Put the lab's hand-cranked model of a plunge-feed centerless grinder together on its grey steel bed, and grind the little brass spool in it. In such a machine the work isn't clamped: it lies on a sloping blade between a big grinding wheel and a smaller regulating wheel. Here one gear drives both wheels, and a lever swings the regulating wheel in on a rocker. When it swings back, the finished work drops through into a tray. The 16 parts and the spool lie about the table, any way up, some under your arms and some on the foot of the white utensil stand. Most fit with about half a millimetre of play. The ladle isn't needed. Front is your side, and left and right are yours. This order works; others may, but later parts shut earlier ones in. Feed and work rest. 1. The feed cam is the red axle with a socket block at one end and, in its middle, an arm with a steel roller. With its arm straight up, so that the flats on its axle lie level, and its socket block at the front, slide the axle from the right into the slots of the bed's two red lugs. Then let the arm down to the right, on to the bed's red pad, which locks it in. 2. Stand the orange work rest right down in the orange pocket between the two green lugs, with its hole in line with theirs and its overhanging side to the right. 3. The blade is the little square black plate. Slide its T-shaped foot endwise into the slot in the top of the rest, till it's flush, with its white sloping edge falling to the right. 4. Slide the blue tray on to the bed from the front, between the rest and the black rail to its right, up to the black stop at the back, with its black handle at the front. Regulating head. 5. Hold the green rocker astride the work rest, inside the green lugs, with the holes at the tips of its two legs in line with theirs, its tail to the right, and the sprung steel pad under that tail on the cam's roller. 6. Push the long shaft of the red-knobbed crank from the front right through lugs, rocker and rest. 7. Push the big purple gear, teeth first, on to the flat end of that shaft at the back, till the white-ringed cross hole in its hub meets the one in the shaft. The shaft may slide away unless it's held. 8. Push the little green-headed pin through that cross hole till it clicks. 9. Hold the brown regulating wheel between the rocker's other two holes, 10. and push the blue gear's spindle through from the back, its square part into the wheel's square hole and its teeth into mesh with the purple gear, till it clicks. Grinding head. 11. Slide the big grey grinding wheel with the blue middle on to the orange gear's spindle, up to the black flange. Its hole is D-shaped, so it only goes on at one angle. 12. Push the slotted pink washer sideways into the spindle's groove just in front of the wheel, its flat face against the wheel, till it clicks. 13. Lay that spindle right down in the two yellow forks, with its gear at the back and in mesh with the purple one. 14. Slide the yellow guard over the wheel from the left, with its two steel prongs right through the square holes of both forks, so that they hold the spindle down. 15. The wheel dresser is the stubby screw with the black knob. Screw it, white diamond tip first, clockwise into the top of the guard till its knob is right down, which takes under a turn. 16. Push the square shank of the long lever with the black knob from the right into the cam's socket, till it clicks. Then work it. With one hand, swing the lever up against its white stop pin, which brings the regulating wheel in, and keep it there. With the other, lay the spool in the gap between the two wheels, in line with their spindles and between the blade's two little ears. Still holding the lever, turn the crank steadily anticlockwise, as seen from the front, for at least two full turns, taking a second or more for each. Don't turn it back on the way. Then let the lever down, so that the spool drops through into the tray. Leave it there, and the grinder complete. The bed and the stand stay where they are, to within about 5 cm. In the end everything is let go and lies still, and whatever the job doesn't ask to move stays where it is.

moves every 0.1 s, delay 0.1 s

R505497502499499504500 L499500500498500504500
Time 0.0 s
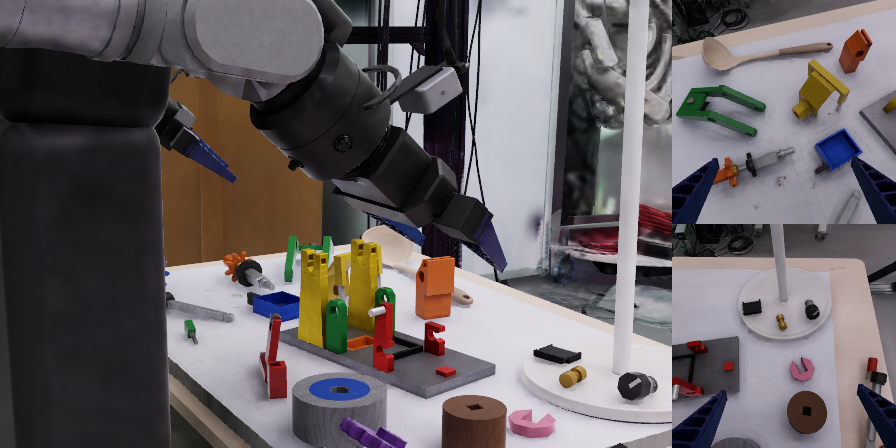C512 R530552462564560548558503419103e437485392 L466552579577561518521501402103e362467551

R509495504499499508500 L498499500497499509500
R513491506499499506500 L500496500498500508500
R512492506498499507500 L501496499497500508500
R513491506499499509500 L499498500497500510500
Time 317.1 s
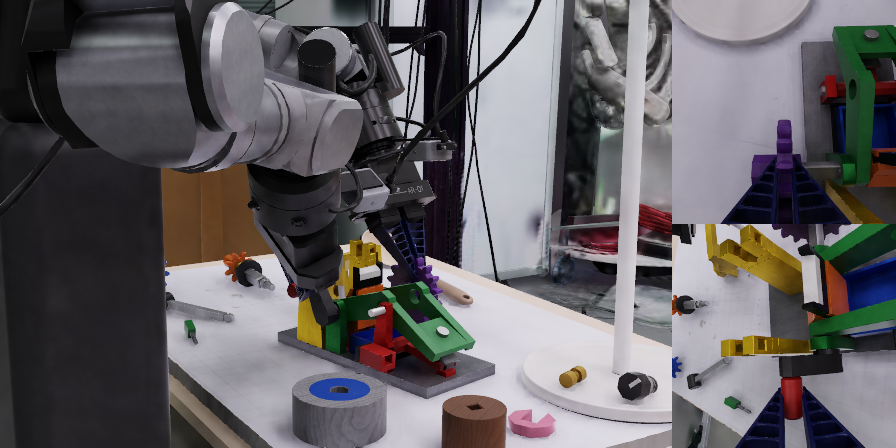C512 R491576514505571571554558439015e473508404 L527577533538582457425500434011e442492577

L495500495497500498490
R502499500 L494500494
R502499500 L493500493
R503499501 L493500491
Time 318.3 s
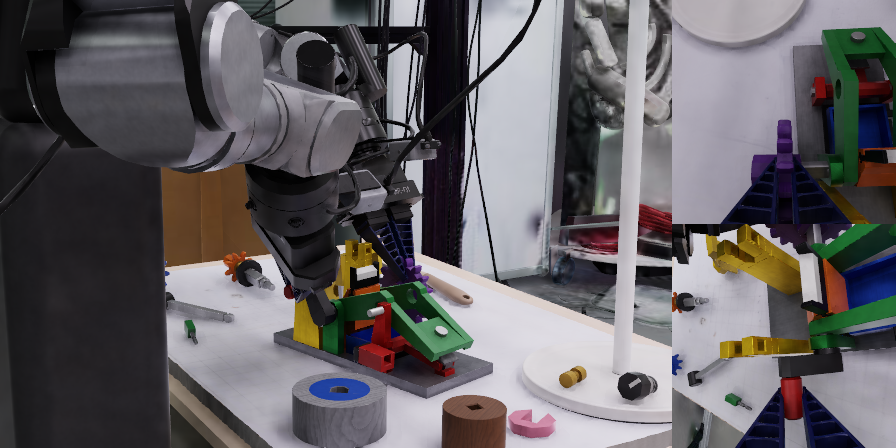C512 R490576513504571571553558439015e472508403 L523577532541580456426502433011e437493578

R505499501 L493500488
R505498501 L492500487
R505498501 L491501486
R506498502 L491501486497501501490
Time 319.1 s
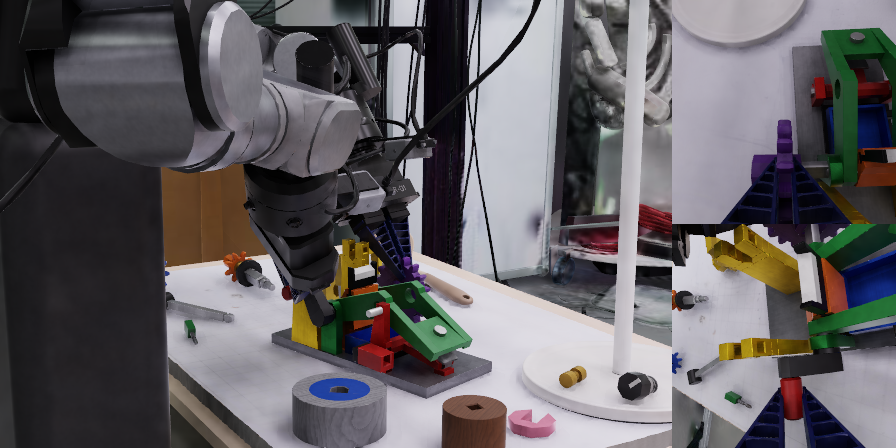C512 R490576513503571570553558439015e472508403 L523576532543580457426503432011e436493578

R507498502 L492502486498502502490
R507498502 L492502486498502502490
R507498502 L492502486497502502490
R507498502 L492502486497501502490
R507498502 L492502487498501502490
R507498502 L492502486498502502490
R507498502 L492502486497502502490
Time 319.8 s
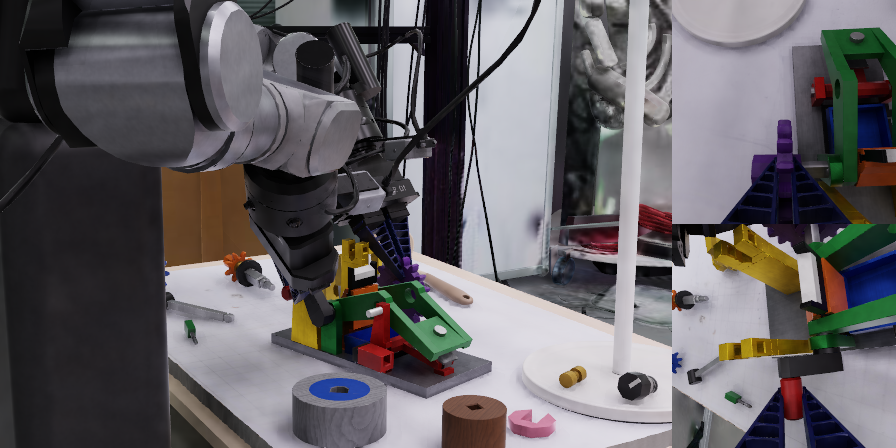C512 R490576513503571570553558439015e472508403 L523576532543580457426503432011e436493578

R507498502 L492502486497501502490
R507498502 L492502486498501502490
R507498502 L492502486498502502490
R507498503 L492502486497502502490
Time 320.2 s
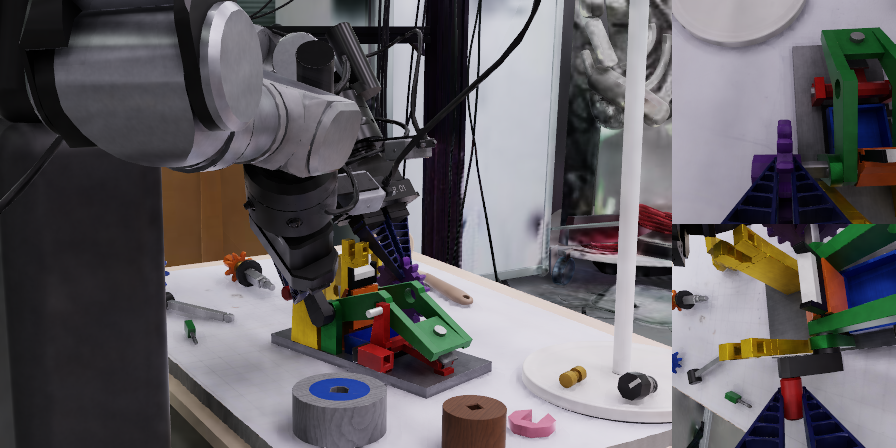C512 R490576513503571570553558439015e472508403 L523576532543580457426503432011e436493578

R507498503 L492502486497501502490
R507498502 L493502486497501502490
R507498502 L493502486498502502490
R507498503 L493501489496501501490
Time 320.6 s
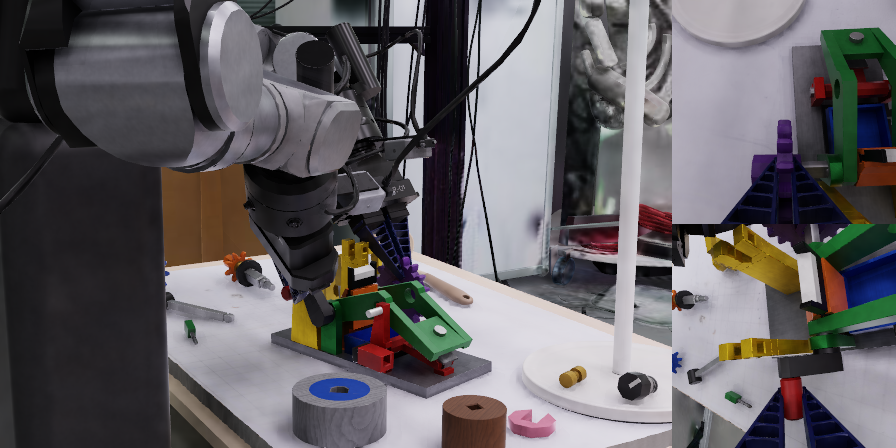C512 R490576513503571570553558439015e472508403 L523576532542580457426503432011e435493578

R507498503 L494501491495500499490
R507498502 L495501493495499499490
R507498502 L495501495496499499490
R507498503 L496500496496499499490
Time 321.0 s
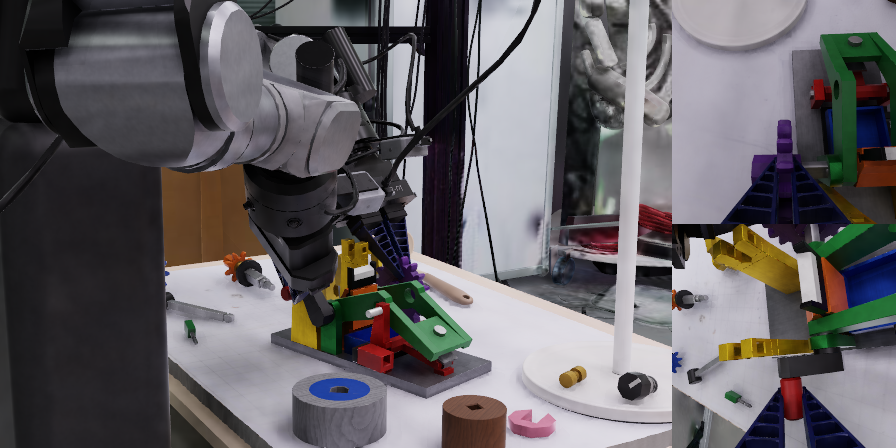C512 R489576513503571570553558439015e472508403 L522576532545577454427502431011e433493578

R508497503 L497500497496499499490
R508497503 L498500498496499499490
R508497503 L498499499497499499490
R508497503 L498500498
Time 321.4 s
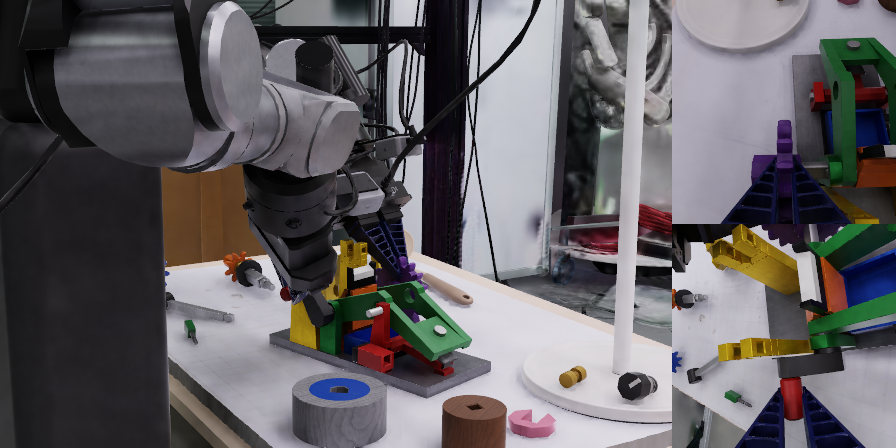C512 R489576513503571570553558439015e472508403 L522576533548574452428501430011e432494578

R508497502 L499501497
R508498502 L500501495
R508498502 L500500495
R508498502 L500500495
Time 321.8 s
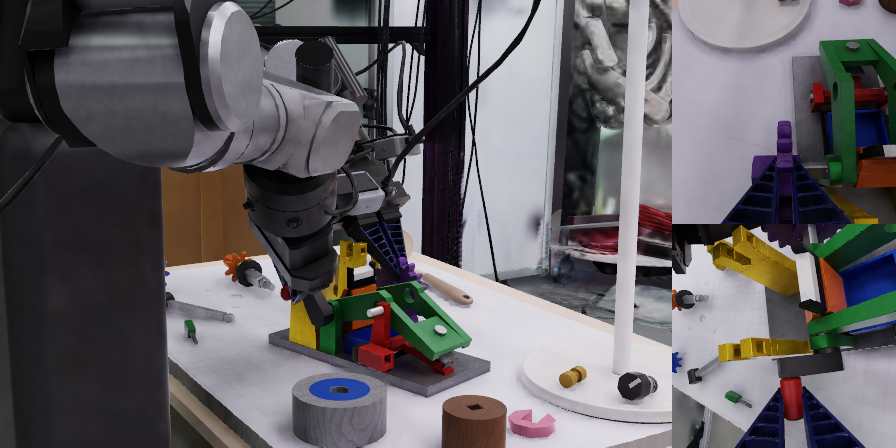C512 R489576513503571570553558439015e472508403 L522576533548574452429501430011e431494578

R507498502 L501499494
R507498502 L500498495
R508498502 L500498495e503496503
R508498502 L499498496e503495504
R507498502 L499498496
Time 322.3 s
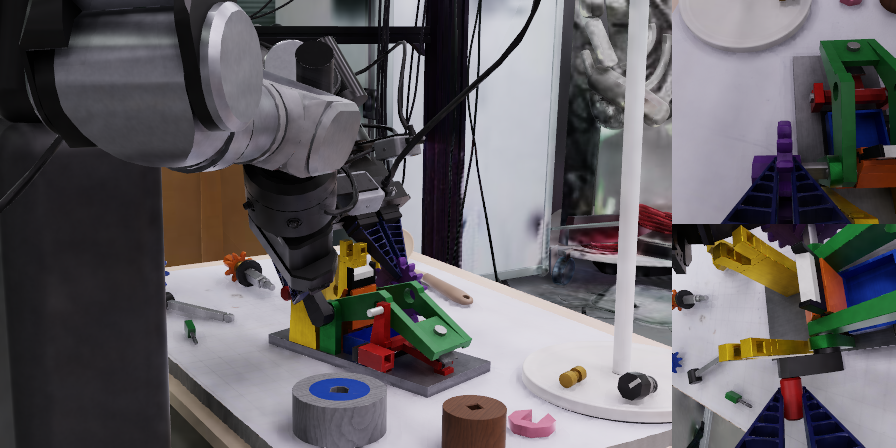C512 R489576513503571570553558439015e472508403 L522576533548574452429501430011e431493579

R507498502 L499499496
R507498502 L499499496
R507498502 L499499495
R507498502 L500500495
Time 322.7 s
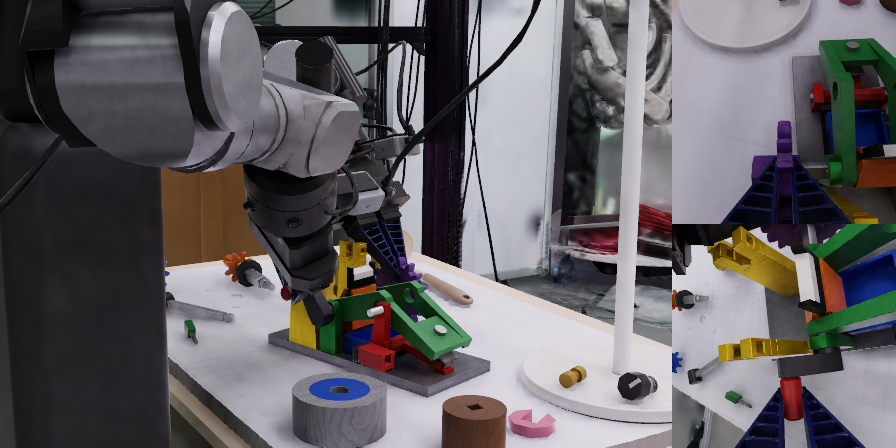C512 R489576513503571570553559439015e472508403 L522576533548574452429501430011e432492579

R507498502 L500500495
R507498502 L500500495
R507498502 L500500495
R507498502 L500500495
R507498502 L499499496
R507498502 L499499496
R507498502 L499499496
R507498502 L500499496
R507498502 L500499496
R507498502 L499499496
R507498502 L499499496
R507498502 L499499496
R507498502 L500499496
R507498502 L499499495
R507498502 L499499495
R507498502 L498499494
R507498502 L497499493
R507498502 L496499492
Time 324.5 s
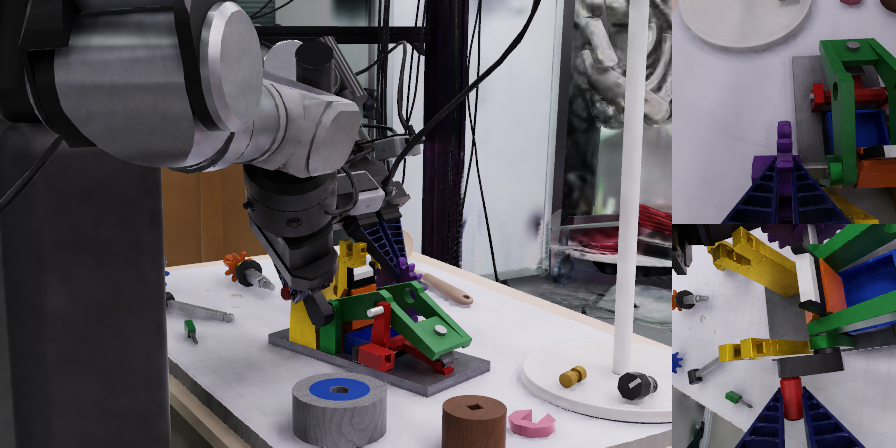C512 R489576513503571570553559439015e472508403 L522576533548574453429501430011e432492579

R507498502 L495499491
R507498502 L495499491
R508498502 L495499491
R508498502 L495500492
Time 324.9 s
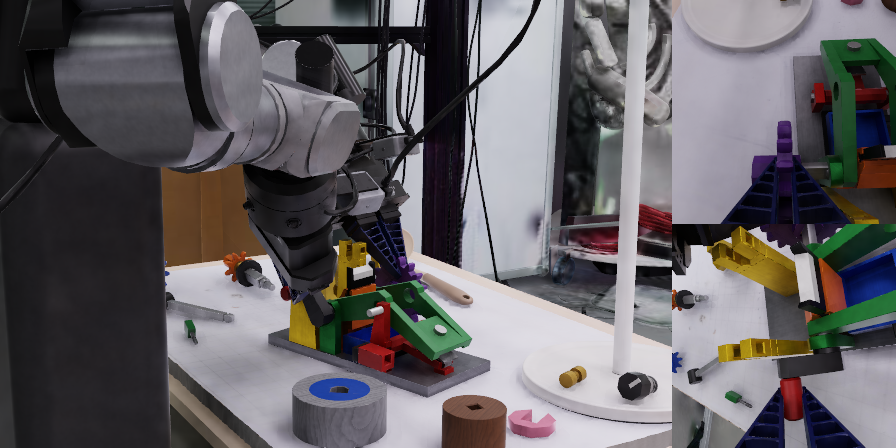C512 R489576513503571570553558439015e472508403 L522576533549574453429502430011e431492579

R508498502 L496500492
R508498502 L496500492
R508497502 L496500492
R508497502 L496500492
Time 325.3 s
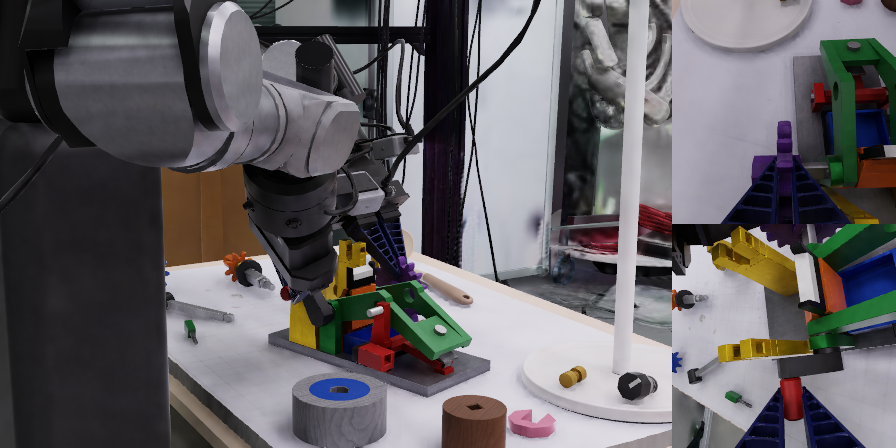C512 R489576513503571570553558439015e472508403 L522576533549574453429502430011e431492579

R508498502 L496500492
R508498502 L496500492
R508498502 L496500492
R508498502 L496500492
R508498502 L496500492
R508498502 L496500492
R508497502 L496500494497500500490
R508498502 L496499496497499499490
R508498502 L496500499497499499490
R508498502 L496500500
R507497502 L496501500
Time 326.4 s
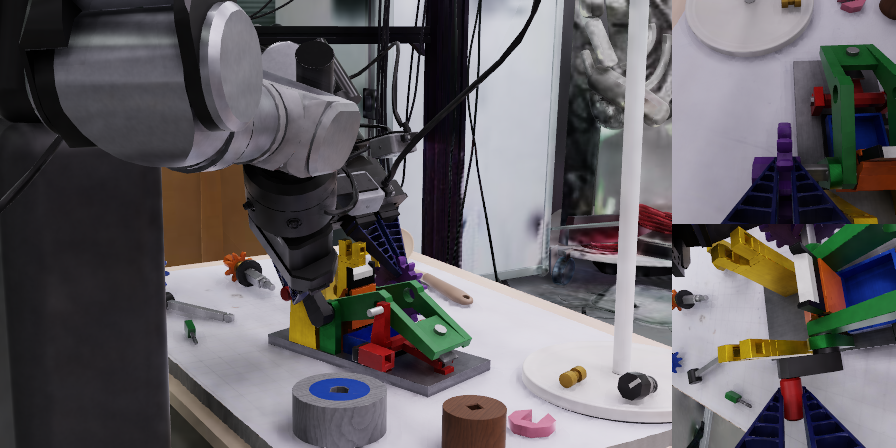C512 R489576513503571570553558439016e472508403 L522575533551571451430502429011e430493579

R507497502 L496502499
R508498502 L497503499
R507498502 L498503498
R507498502 L499503497
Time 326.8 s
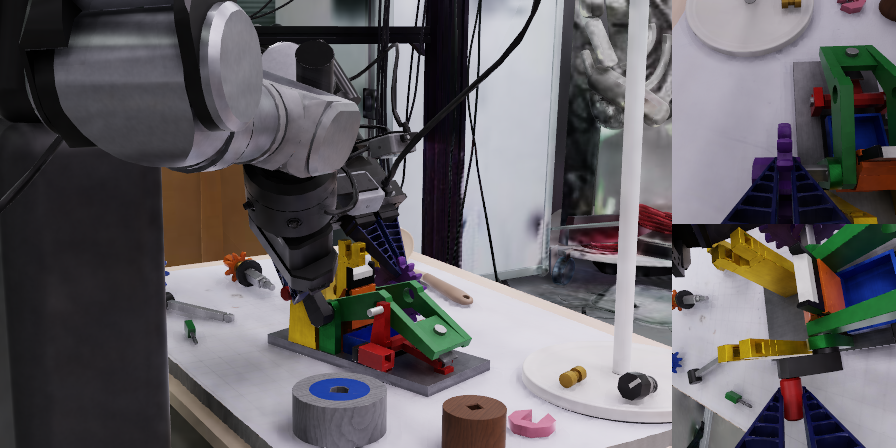C512 R490576513503571570553558439016e472508403 L522575533551571451430501429011e430493579

R507498502 L499501497
R507498502 L499500496e503496503
R507498502 L498499497e502495504
R507498502 L497498497
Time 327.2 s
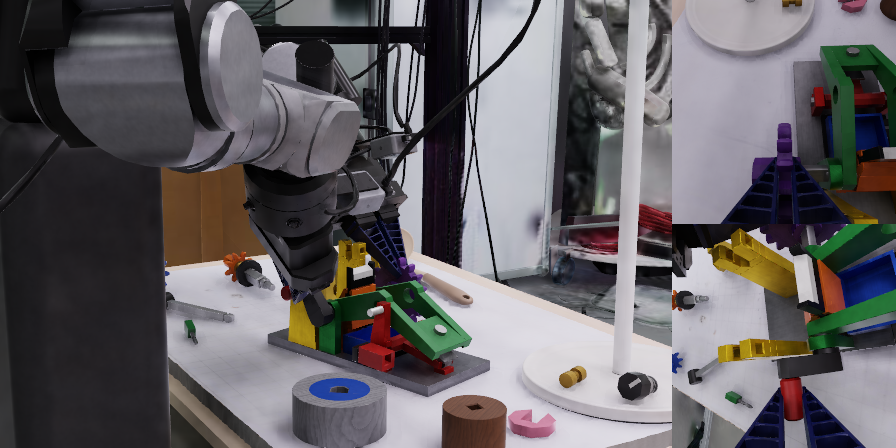C512 R490576513503571570553559439016e472508403 L522576533550572452430501429011e431492580

R507498502 L497498498
R507498502 L496499499
R507498502 L496500499
R507498502 L497501499
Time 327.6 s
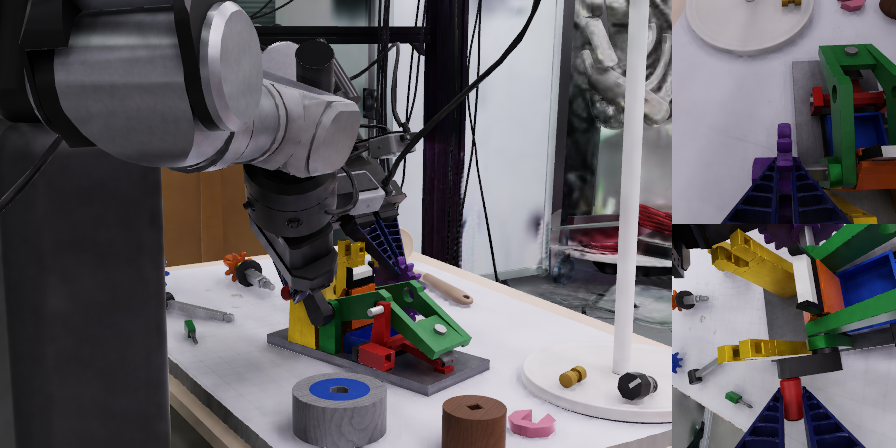C512 R490576513503571570553559439016e472508403 L521575533551571452430501429011e431491580

R507498502 L498501497
R507498502 L499501497
R507498502 L499501497
R507498502 L498501497
R507498502 L498501497
R507498502 L498501497
R507498502 L498501497
R507498502 L498501497
R507498502 L498501497
R507498502 L498501497
R507498502 L498501497
R507498502 L498501497
R507498502 L498501497
R507498502 L498501497
R507498502 L498501497
R507498502 L498501497
R507498502 L498501496
R507498502 L497501495
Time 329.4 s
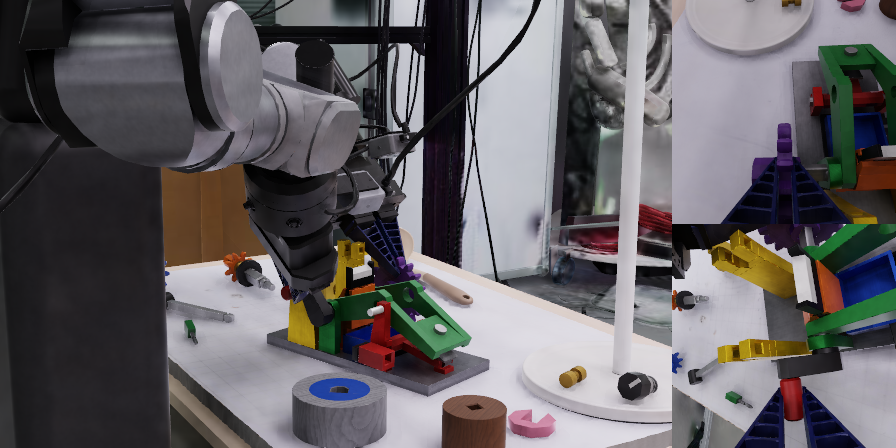C512 R490576513503571570553559439016e472508403 L521576533551571452430501429011e430491580

R507498502 L496501494
R507498502 L495500493
R507498502 L494500492
R507498502 L494501492
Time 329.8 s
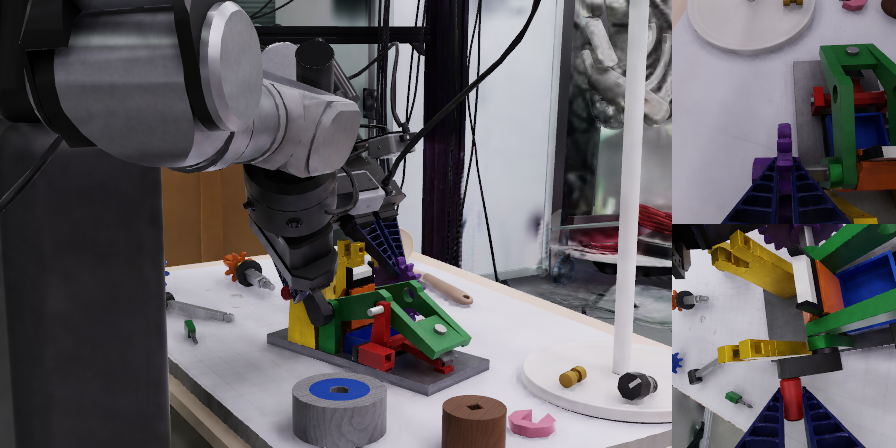C512 R490576513503571570553559439016e472508403 L521575534551572452430502428011e430491580

R507498502 L494501492
R507498502 L494501493
R507498502 L494501493
R507498502 L494501492
R507498502 L494501492
R507498502 L494501493
R507498502 L494501493
R507498502 L494501493
R507498502 L494501493
R507498502 L494501493
R507498502 L494501493
R507498502 L494501492
R507498502 L495501493
R507498502 L495501493500500502490
R507498502 L497501495501499504490
R507498502 L498500496502500504490
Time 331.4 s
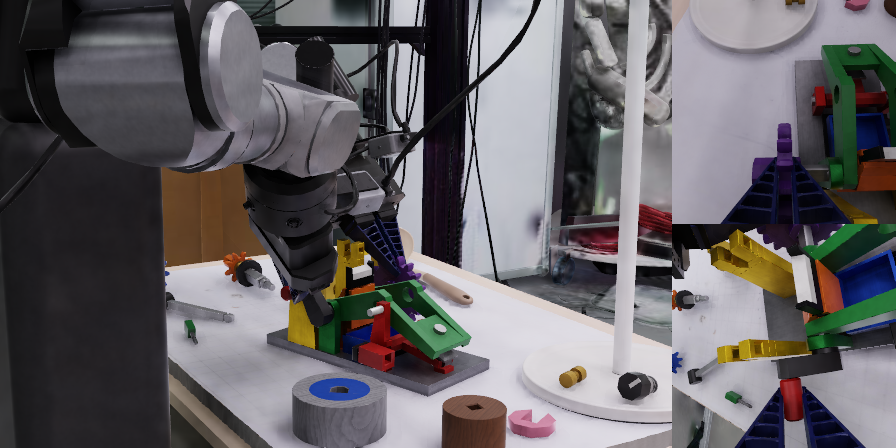C512 R490576513503571570553558439016e472508403 L521575534551573454432502427011e431491580

R507498502 L500500498502501503490
R507498502 L501500500
R507498502 L502500501500500502490
R507498502 L503500502
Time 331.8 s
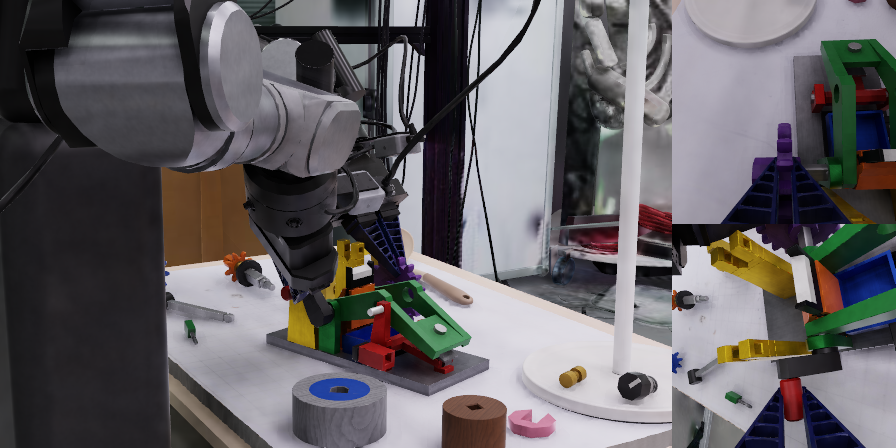C512 R490576513503571570553558439016e472508403 L521576534548575455431501428011e432491580

R507498502 L505500504
R506498502 L506499506
R506499502 L506499507
R505499501 L506499507
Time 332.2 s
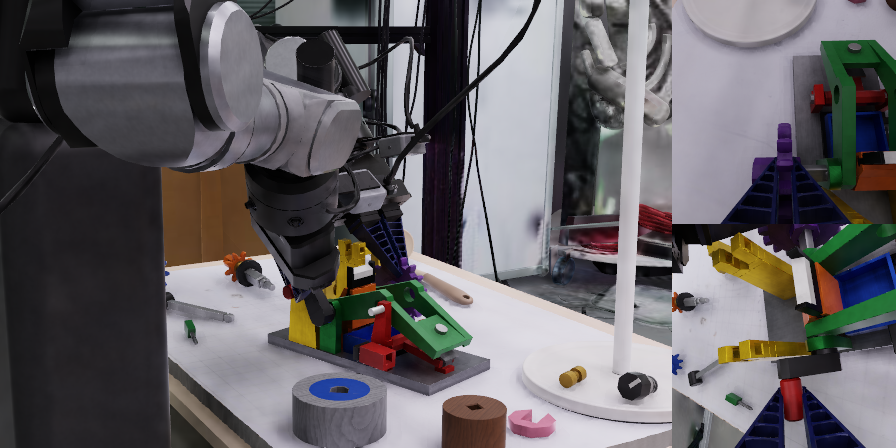C512 R490576513504571571553558439016e472508403 L522576534546576454431499428011e434491580

R505499501 L507499508
R504499501 L507499509
R503500501 L508499510
R503500500 L509499511
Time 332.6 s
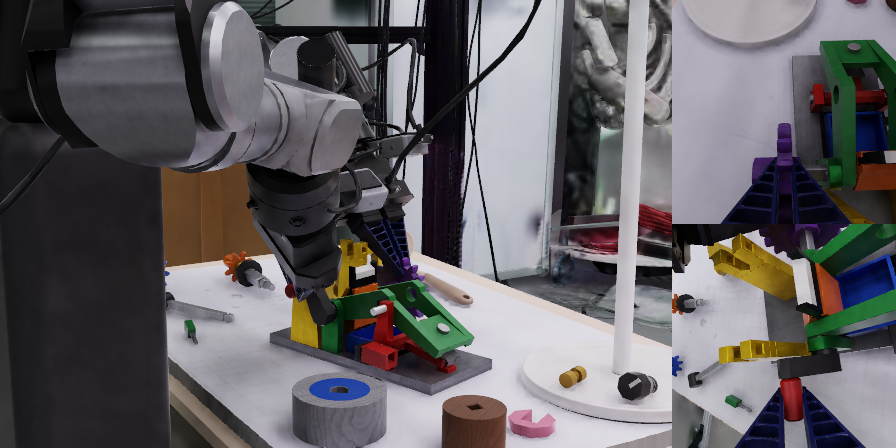C512 R491576513504571571553558439016e473508403 L523576534546576453430498428011e435491580

R502500500 L509499512
L509499513502499498490
L509499514502499498490
L510499515502498498490
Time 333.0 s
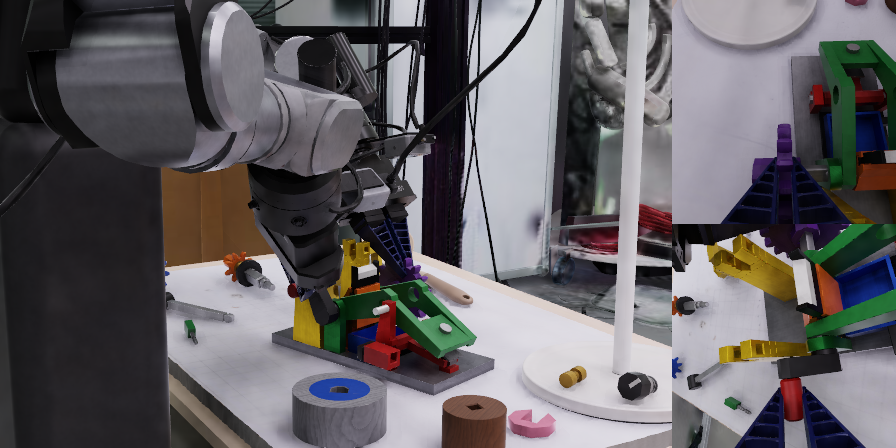C512 R492575514505570571553558439016e473508403 L524576534546575452430498429011e435491580

L509498515503498498490
L509498515503498498490
L508498515503499498490
L508498514503499498490
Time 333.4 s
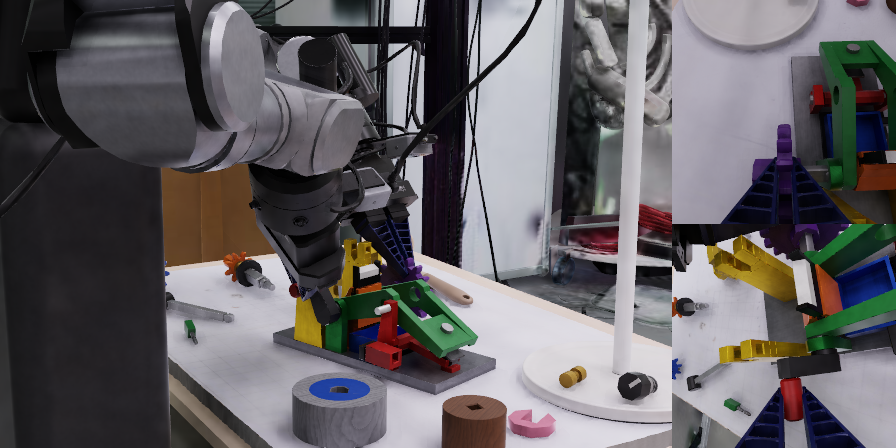C512 R492575514505570571554558439016e473508403 L524576534545575452430497429011e436491580

L508498514503498498490
L508498514503498498490
L508498514503498498490
L508498514502498498490
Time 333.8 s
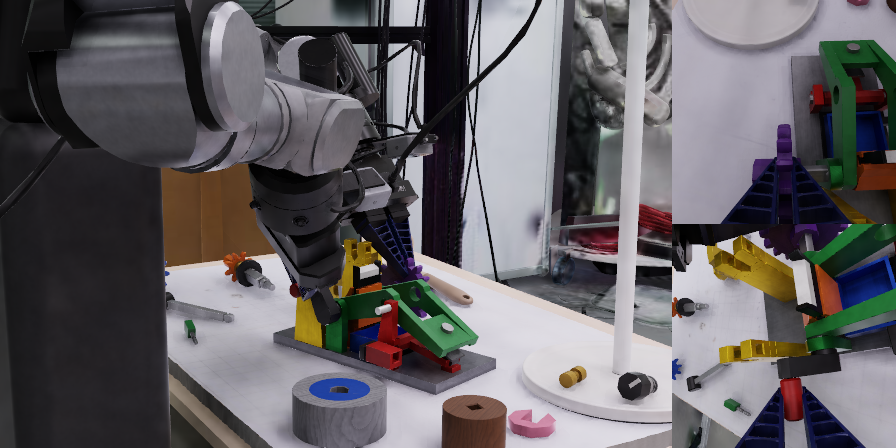C512 R492575514505570571554558439016e473508403 L524576534545575453430497428011e436491580

L508498514502499498490
L508498514503498498490
L508498514503498498490
L508498514503499498490
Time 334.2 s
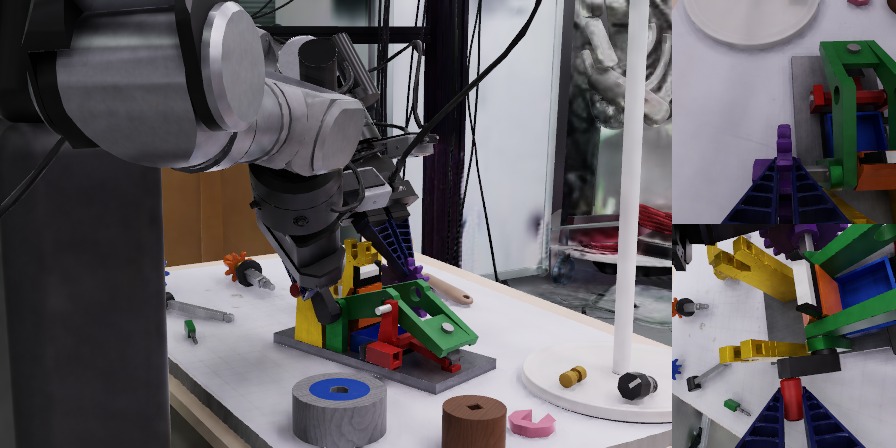C512 R492575514505570571554558439016e473508403 L524576534545575453430497429011e436491580

R498500500 L508498514502499498490
L507498514502498498490
L508498514503498498490
L508498514503498498490
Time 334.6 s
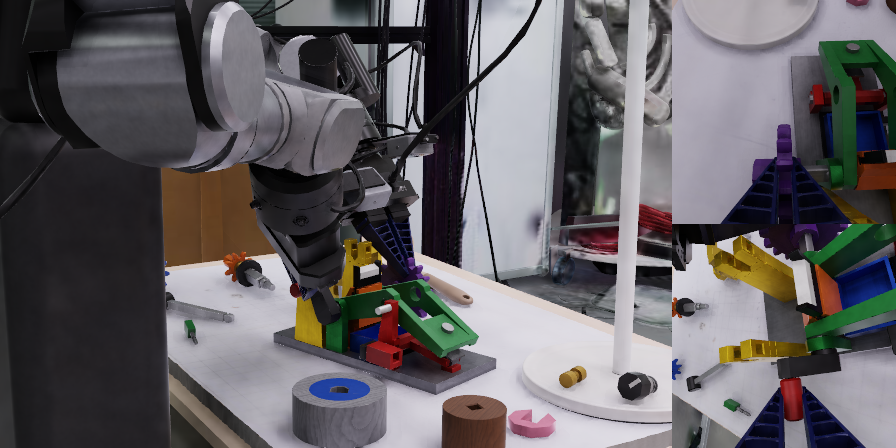C512 R492575514505570571554558439016e473508404 L524576534545575452430497429011e436491580

L507498514503498498490
L507498514503498498490
L507498514502499498490
L507498514502499498490
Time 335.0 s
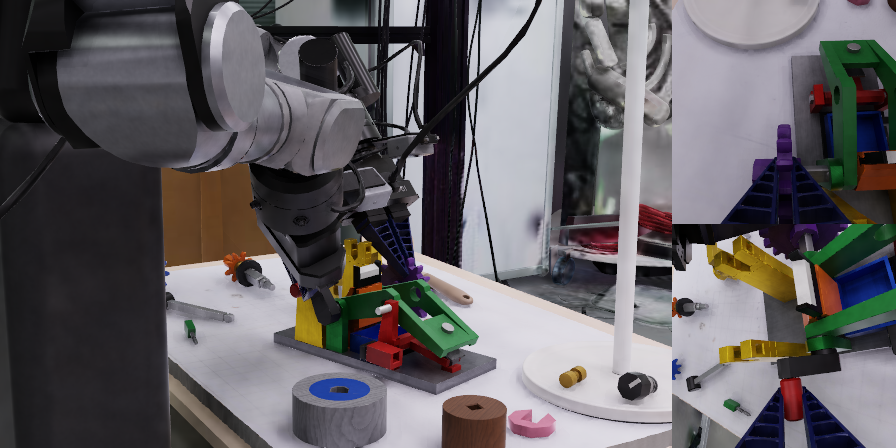C512 R492575514505570571554558439016e473508404 L524576534545575452430497429011e436491580

L507498514503498498490
L507498514503498498490
L507498513502498498490
L507498514502498498490
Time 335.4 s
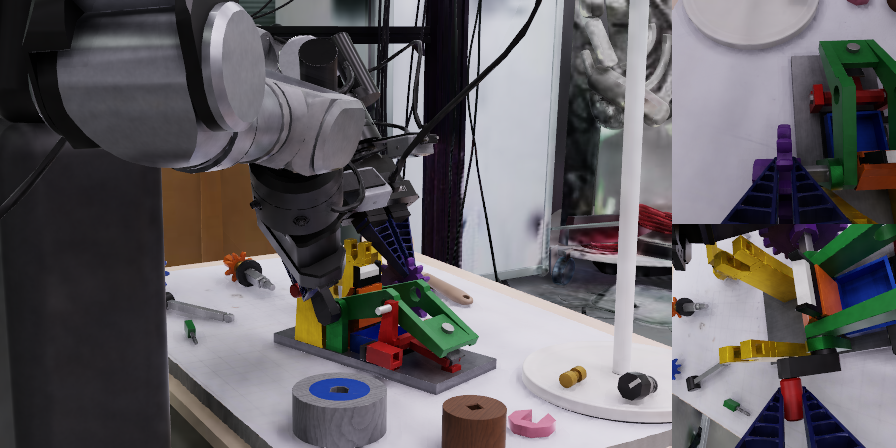C512 R492575514505570571554558439016e473508404 L524576534545576453430498429011e436491580

L507498514502498498490
L508498514502498497490
L508498515501498496490
L508497516500497494490
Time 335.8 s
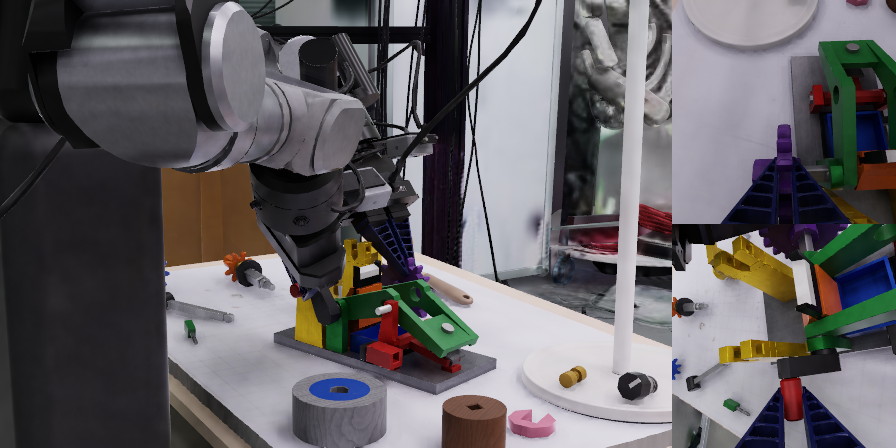C512 R492575514505570571554558439016e473508404 L524576534546574452429498429011e435491580

L509497518500496492490
L510496519500496493490
L511496521501496495490
L511497520502497496490
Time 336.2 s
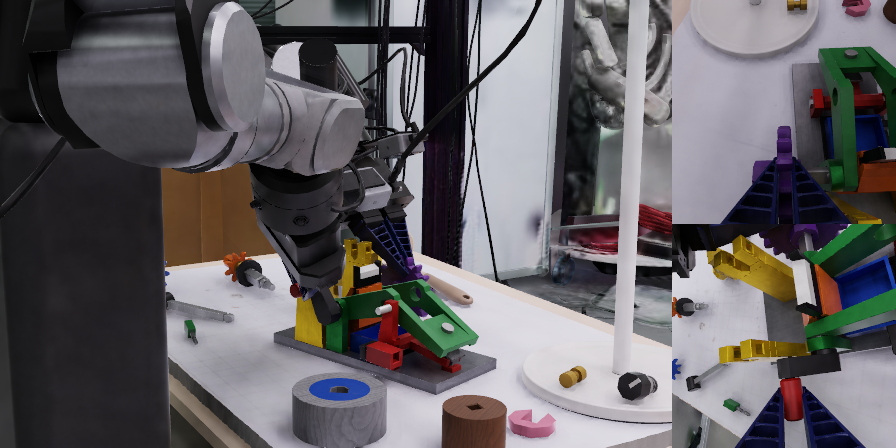C512 R492575514505570571554558439016e473508404 L524576534551570450430499429011e433492579

L511497520503497497490
L511497520503496497490
L511497519503497497490
L511497519503497497490
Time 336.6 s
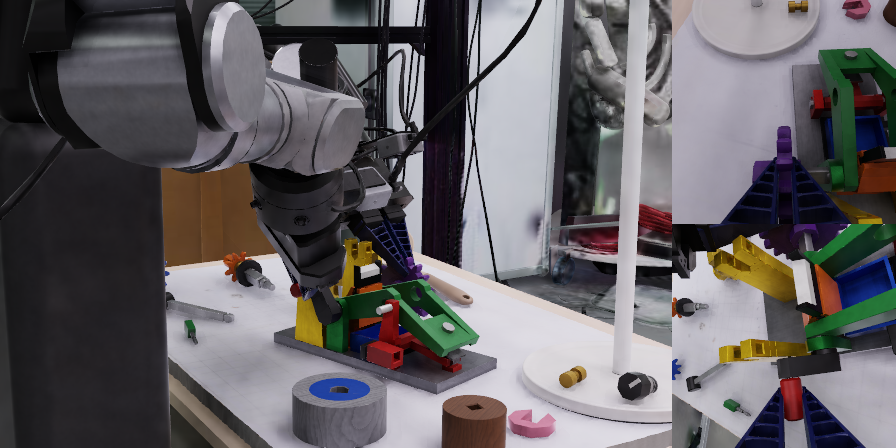C512 R492575514505570571554558439016e473508404 L524576535551569449430499429011e432492579

L511497519503497497490
L511497519503497497490
R498501500 L511497519503497497490
R498501500 L511497519503497497490
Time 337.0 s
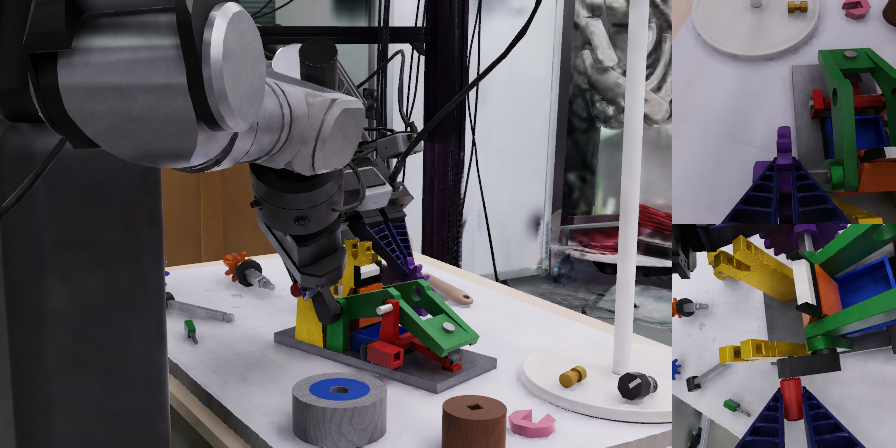C512 R492575514505570571554558439016e473508404 L524576535551569449430499429011e432493579

R498500500 L510497519504497497490
R498500499 L510497519504497498490
R498501499 L510497519503497497490
R498501499 L510497519503497497490
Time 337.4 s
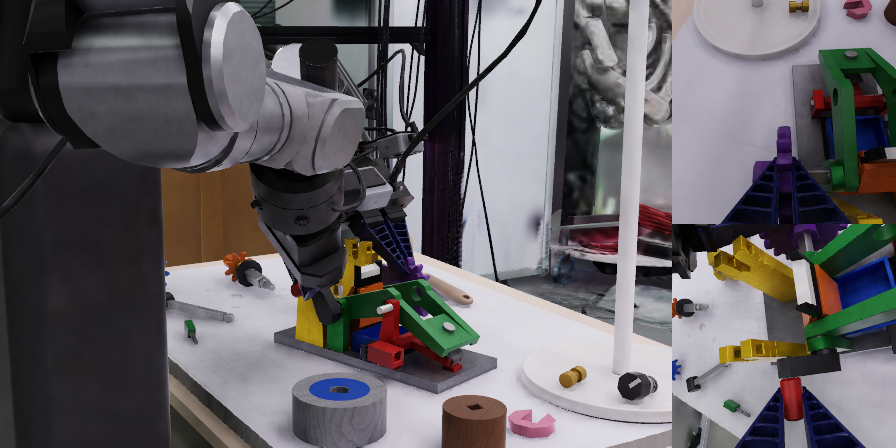C512 R492575514505570571554558439016e473508404 L524576535551569449430499428011e432493579

R498501499 L510497519503497497490
R498501499 L500500500500500500490
R498501499
R498500500 L501500502
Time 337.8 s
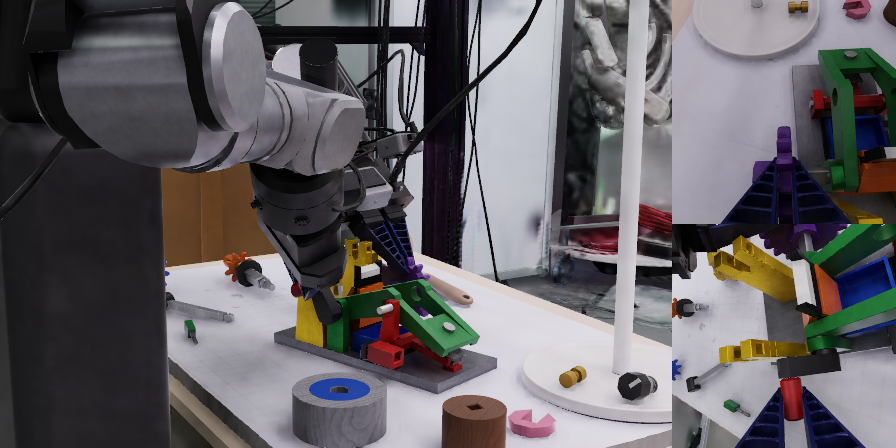C512 R492575514505570571554558439016e473508404 L524576534551569449430499429011e432493579

R498500500 L501500503
R498500500 L501500503
R498500500 L501500503500499499490
R498500500 L500499503500499498490
R498500500 L499499502499499497490
R498500500 L498499501498499496490
L497499501498498497490
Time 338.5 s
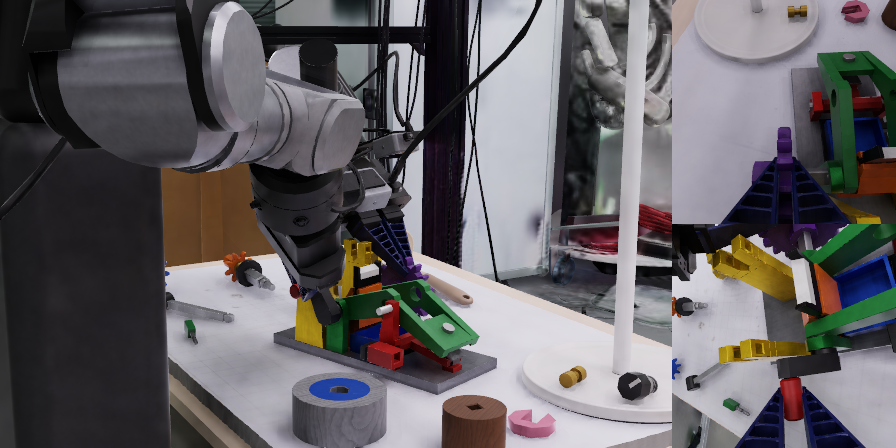C512 R492576513505571571554558438016e473508404 L524575534553567448430501428011e430493578

L497500500
L497500499
L497500497
L496500496
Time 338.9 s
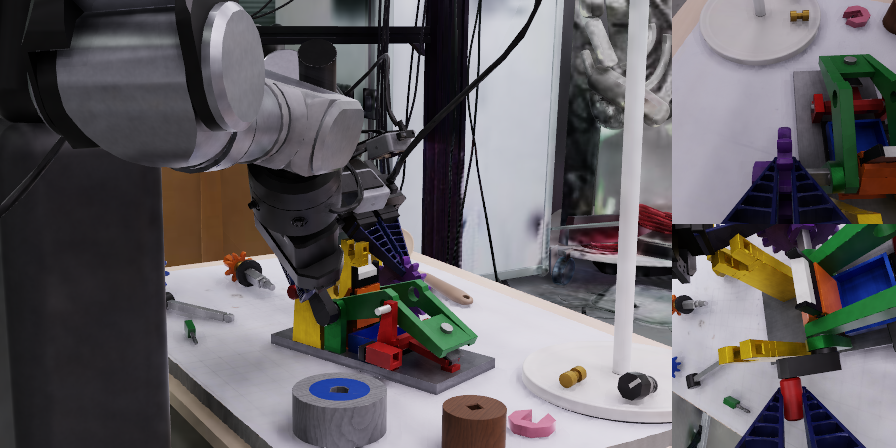C512 R491576513505571571554558438016e473508403 L523575534556565449432501427011e428494578

L495500495
R501499501 L494500494
R502499501 L494500492
R503499501 L494500491
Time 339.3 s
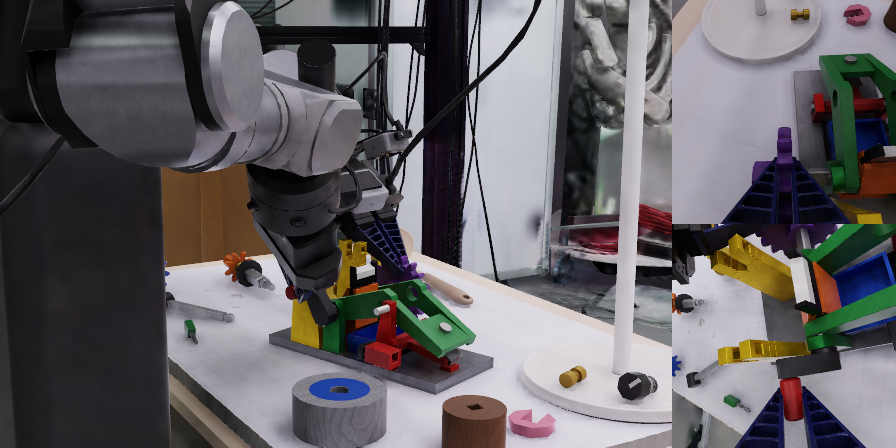C512 R491576513504571570553558438016e473508403 L522575535557566450432502426011e427494578

R503499501 L493500490
R503499502 L492500489
R504498502 L492501488
R505498502 L493501488
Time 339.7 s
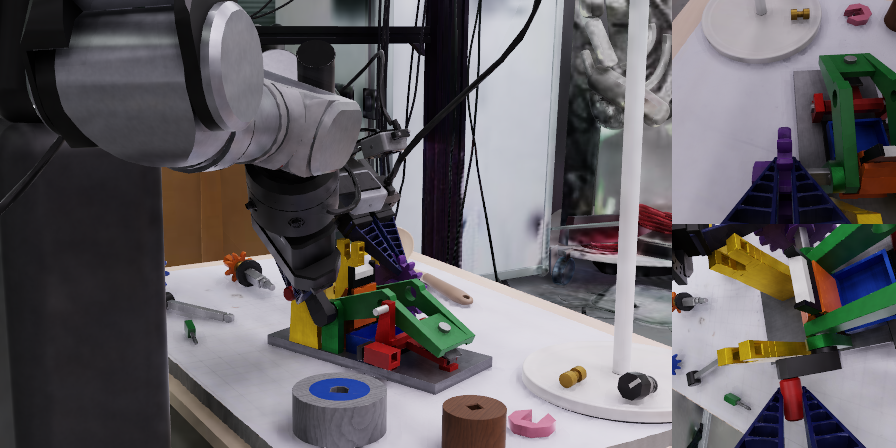C512 R490576513504571570553558438016e473508403 L522575534557565451433503426011e426493579

R505498502 L493501488
R505498502 L493501488
R505498502 L493501488
R505498502 L493501489
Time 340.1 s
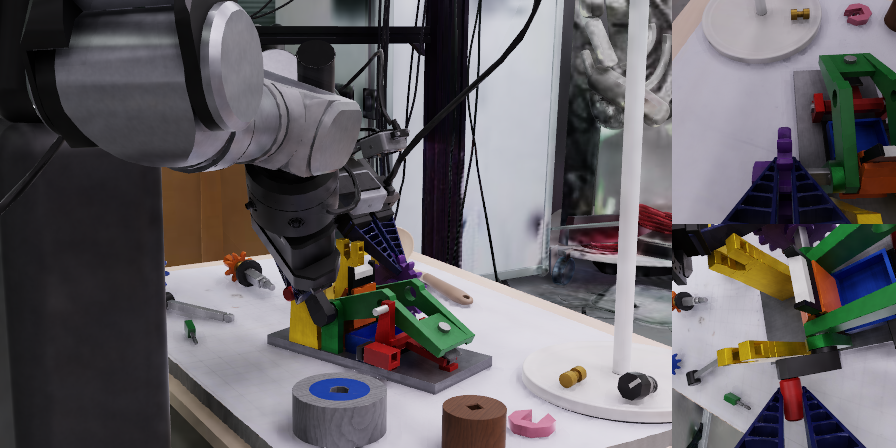C512 R490576513504571570553558438016e473508403 L522575534557565451433503426011e426493579

R505498502 L493501489
R505498502 L493501488
R505498502 L493501489
R505498502 L493501489
R505498502 L493501489497502501490
R505498502 L494501489497502501490
R505498502 L494502489
R505498503 L494502489
R506498503 L494501489
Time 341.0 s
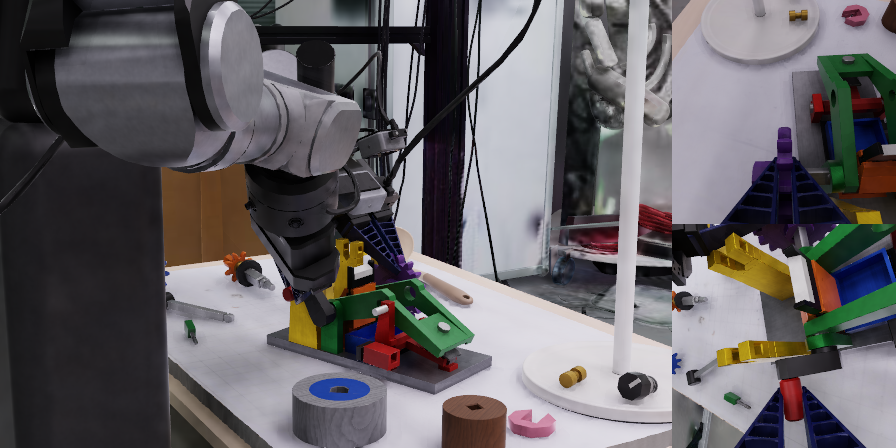C512 R490576513503571570553558438016e472508403 L522575534557565450432503427011e426494579

R506498502 L495501492498500500490
R505498502 L496501494497499499490
R506498503 L496500496497499499490
R506498503 L496500497497499499490
R506498503 L497500498497500499490
